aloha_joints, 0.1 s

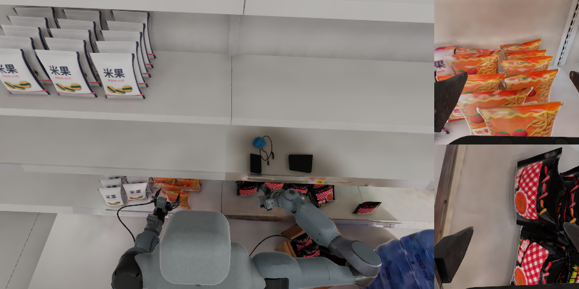R joints -28 13 -32 107 -9 -6 -39, 442 -295 279, 39 28 -88, 84 27 46, 96. L joints 102 -73 -32 -129 -13 13 2, 413 199 385, 95 -17 -27, -18 -98 1, 101. Camera -82 -36 1602, 55 0 -84, 4 -100 2
[1.787, -1.279, -0.553, -2.247, -0.233, 0.220, 0.027, 1.00, -0.495, 0.231, -0.554, 1.875, -0.150, -0.102, -0.679, 0.95]

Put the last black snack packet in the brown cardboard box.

[1.787, -1.279, -0.553, -2.247, -0.233, 0.220, 0.027, 1.00, -0.474, 0.318, -0.555, 1.830, -0.169, -0.127, -0.719, 0.96]
